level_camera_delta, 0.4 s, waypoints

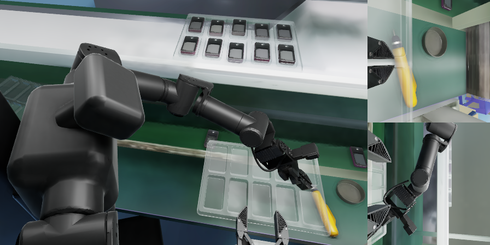R 196 655 298, 18 9 98, 98 0 -18, 71. L 452 895 510, 70 70 -13, -18 0 -98, 12. Camera 1016, 0 73 68, 100 1 0

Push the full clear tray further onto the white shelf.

R500500500500500500499 L468578515500499501488
